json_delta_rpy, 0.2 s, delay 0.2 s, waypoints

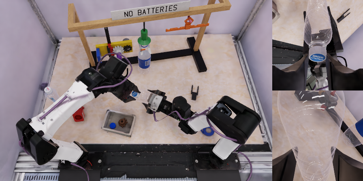R 278 1 115, 53 84 -9, 77 -43 48, 59. L 233 53 233, 35 -37 -86, 64 -57 51, 29. Camera -157 16 960, 49 4 -87, 1 -100 -4

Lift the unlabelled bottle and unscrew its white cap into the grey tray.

{"right": {"position": {"x": 0.3, "y": 0.2, "z": 1.3}, "rotation": {"roll": 0.2, "pitch": -0.1, "yaw": -0.2}, "grip": 0.21}, "left": {"position": {"x": -6.2, "y": 6.9, "z": 12.9}, "rotation": {"roll": 0.3, "pitch": 0.1, "yaw": -0.5}, "grip": 0.00}}
